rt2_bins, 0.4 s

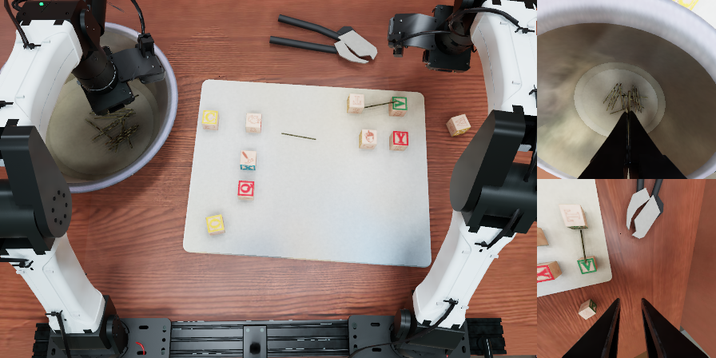R 488 -317 135, 31 -4 -95, 94 -12 32, 26. L 405 252 110, 7 0 -100, -89 -46 -6, 3. Camera 16 -7 856, 31 -1 -95, -1 -100 1

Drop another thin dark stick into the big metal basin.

0 128 128 128 128 128 128 187 129 136 117 129 130 134 255
